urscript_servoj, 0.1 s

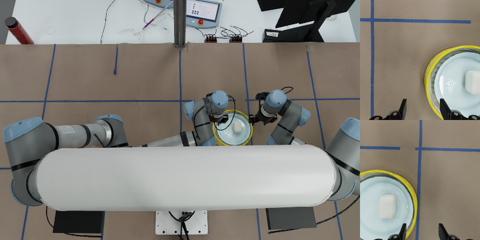R joints 45 -89 119 -86 118 56, 396 -410 147, 0 0 -100, -1 -100 0, 60. L joints -23 -164 -66 -84 -105 -74, 397 -167 146, 0 0 -100, -1 -100 0, 60. Camera -154 17 1636, 36 -1 -93, -2 -100 0
servoj([0.7832, -1.5503, 2.0781, -1.4932, 2.0645, 0.9690]) # right
rq_move(80) # right
servoj([-0.3996, -2.8648, -1.1502, -1.4681, -1.8387, -1.2846]) # left
rq_move(80) # left

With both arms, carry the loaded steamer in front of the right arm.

servoj([0.8029, -1.5560, 2.1029, -1.5208, 2.0756, 0.9508]) # right
rq_move(82) # right
servoj([-0.4077, -2.8607, -1.1863, -1.4347, -1.8443, -1.2785]) # left
rq_move(79) # left
